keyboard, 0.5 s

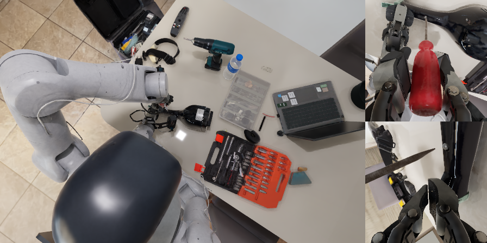R -128 1037 260, 25 55 80, -17 84 -52, 0. L -84 884 234, 5 100 4, 100 -6 3, 33. Camera 1086, 0 99 17, 100 0 0

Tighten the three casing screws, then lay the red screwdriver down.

R> w1 L> f7 s1 q5 x33
